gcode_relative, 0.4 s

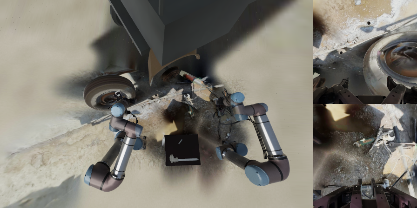R 369 -242 301, 0 1 -100, 100 0 0, 24. L 370 545 416, 49 1 -87, -3 100 -1, 88. Camera 90 299 1480, 22 1 -97, 5 -100 0

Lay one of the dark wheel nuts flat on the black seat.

T1 G91 G1 X-0.4 Y1.2 Z0.0 A0.0 B0.2 C-0.2 S24.1
